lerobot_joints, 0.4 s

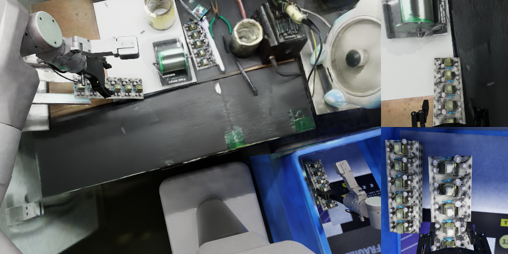R joints 18 61 -123 -69 100 -24 0, 26 -469 -256, 21 5 -98, 6 -100 -4, 52. L joints -94 31 106 -54 -25 15 -77, 544 203 130, -1 -20 -98, -100 9 -1, 70. Camera 266 38 773, 14 -3 -99, -25 -97 0
{"right_j1.pos": 18.5, "right_j2.pos": 61.2, "right_j3.pos": -123.2, "right_j4.pos": -68.6, "right_j5.pos": 100.5, "right_j6.pos": -24.4, "right_j7.pos": -0.2, "right_grip.pos": 75, "left_j1.pos": -93.9, "left_j2.pos": 31.1, "left_j3.pos": 105.7, "left_j4.pos": -54.0, "left_j5.pos": -25.3, "left_j6.pos": 14.9, "left_j7.pos": -77.3, "left_grip.pos": 100}

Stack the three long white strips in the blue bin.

{"right_j1.pos": 14.0, "right_j2.pos": 52.9, "right_j3.pos": -121.0, "right_j4.pos": -58.2, "right_j5.pos": 106.0, "right_j6.pos": -24.1, "right_j7.pos": 1.0, "right_grip.pos": 16, "left_j1.pos": -96.4, "left_j2.pos": 30.3, "left_j3.pos": 111.2, "left_j4.pos": -54.0, "left_j5.pos": -30.1, "left_j6.pos": 14.0, "left_j7.pos": -75.4, "left_grip.pos": 100}
